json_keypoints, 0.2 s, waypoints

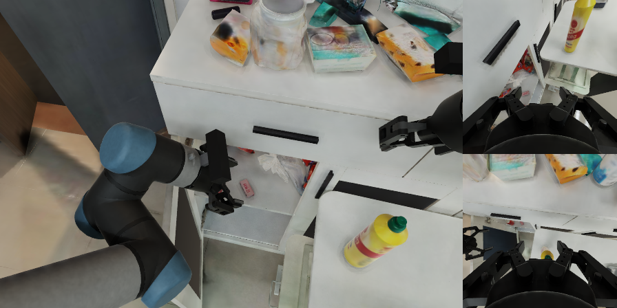R 470 -216 668, 37 4 -93, 13 -99 0, 74. L 452 58 463, 32 -54 -78, -93 -34 -15, 85. Camera 153 3 1044, 54 12 -84, 22 -98 0
{"right": {"points": [426.4, -221.1, 779.1, 464.1, -169.0, 667.3, 476.6, -262.4, 667.8]}, "left": {"points": [414.0, 122.6, 556.3, 403.7, 40.4, 454.9, 501.1, 76.1, 470.4]}}

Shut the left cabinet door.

{"right": {"points": [426.5, -221.1, 779.1, 464.1, -168.9, 667.3, 476.6, -262.6, 667.8]}, "left": {"points": [399.9, 224.7, 555.8, 377.2, 148.8, 451.5, 477.4, 178.5, 461.0]}}
